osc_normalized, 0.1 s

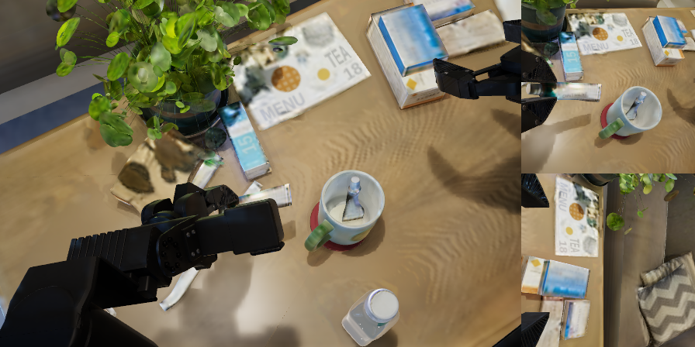R 429 -385 222, 76 2 -64, 3 -100 0, 108. L 394 -14 171, 26 -52 -81, -88 23 -42, 19. Camera 161 68 882, 33 -18 -92, -48 -88 0

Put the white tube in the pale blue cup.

[0.000, 0.000, 0.000, 0.000, 0.000, 0.000, -0.98, -0.025, -0.041, 0.040, 0.050, -0.064, -0.073, 0.87]
